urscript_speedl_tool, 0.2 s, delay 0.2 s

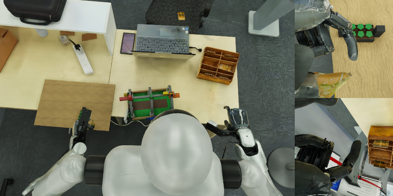R 395 1135 298, -4 91 42, -8 -42 90, 58, tips 24 99 131, 18 162 138, 2 107 74, -19 110 78, -39 109 74. L -305 1222 294, 62 66 41, 77 -43 -47, 23, tips 55 -114 113, 57 -144 128, 28 -105 67, 7 -114 72, -12 -119 68. Camera 1323, 0 94 33, 100 0 0

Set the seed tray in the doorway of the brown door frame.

speedl(in_tool([0.000, 0.000, 0.000, 0.00, 0.00, 0.00]), a=5) # right
rq_move(89) # right
set_thumb([0.000, 0.000, 0.000]) # right
set_index([0.000, 0.000, 0.000]) # right
set_middle([0.000, 0.000, 0.000]) # right
set_ring([0.000, 0.000, 0.000]) # right
set_little([0.000, 0.000, 0.000]) # right
speedl(in_tool([-0.077, -0.141, -0.022, 1.01, 0.08, 0.16]), a=5) # left
rq_move(178) # left
set_thumb([0.000, 0.000, 0.000]) # left
set_index([0.000, 0.000, 0.000]) # left
set_middle([0.000, 0.000, 0.000]) # left
set_ring([0.000, 0.000, 0.000]) # left
set_little([0.000, 0.000, 0.000]) # left
